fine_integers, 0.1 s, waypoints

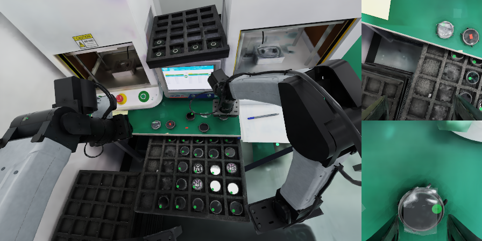R 391 -201 34, 24 -12 -96, -39 -92 2, 45. L 334 190 223, 45 -2 -89, -4 -100 0, 60. Camera 59 -1 607, 54 -1 -84, -25 -96 -15
39072,-20108,3389,29889,-6019,3947,4524,33386,19020,22263,30491,-569,7239,6034

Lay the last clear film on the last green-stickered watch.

39663,-19436,6189,30922,-1356,4319,4630,33314,18979,22320,30495,-488,7356,6038
